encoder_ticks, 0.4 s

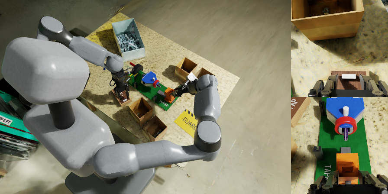R joints 34 47 -83 68 52 -10 -63, 580 -121 111, 0 58 -82, 100 0 0, 36. L joints 136 48 -80 -106 -38 22 45, 377 110 41, -10 -29 -95, -95 32 0, 43. Camera -47 -406 1143, 41 33 -85, 63 -77 0
2432,2578,1105,2826,2642,1930,1337,36,3599,2591,1136,846,1613,2301,2560,43

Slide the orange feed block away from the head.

2435,2576,1103,2825,2640,1928,1333,0,3597,2592,1139,846,1611,2299,2559,44
